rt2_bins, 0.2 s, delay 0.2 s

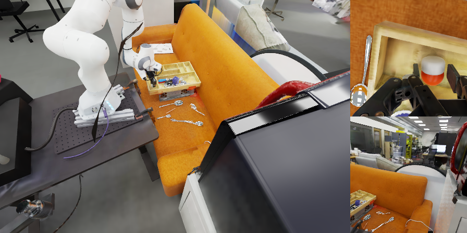R 355 283 151, 1 0 -100, -2 100 0, 42. Camera 78 -663 1038, 27 52 -81, 89 -46 0

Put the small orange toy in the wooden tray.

0 141 120 156 128 128 128 133
